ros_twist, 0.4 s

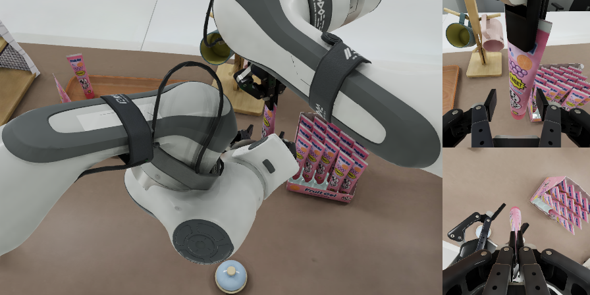R 463 -24 337, 0 -4 -100, 50 -87 4, 5. L 461 -23 245, 85 -21 -49, -21 -98 5, 58. Camera 2 2 851, 57 7 -82, 12 -99 -1

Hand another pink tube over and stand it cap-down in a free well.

right_twist: {linear: {x: 0.010, y: -0.002, z: 0.000}, angular: {x: 0.00, y: 0.00, z: 0.00}}
right_gripper: {position: 0.000}
left_twist: {linear: {x: -0.014, y: 0.000, z: 0.007}, angular: {x: 0.00, y: 0.00, z: 0.00}}
left_gripper: {position: 0.058}
